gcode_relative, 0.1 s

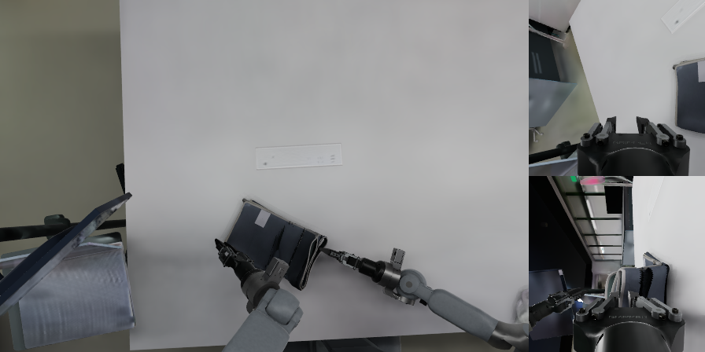R 390 109 98, 43 90 1, 0 1 -100, 15. L 438 404 238, 50 47 -73, -36 -65 -67, 33. Camera 521 280 1484, 8 0 -100, -6 -100 0

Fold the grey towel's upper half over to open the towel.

T1 G91 G1 X-0.4 Y0.1 Z0.5 A0.0 B0.0 C0.0 S0.0
T2 G91 G1 X0.0 Y0.3 Z0.1 A0.0 B0.0 C0.0 S33.8
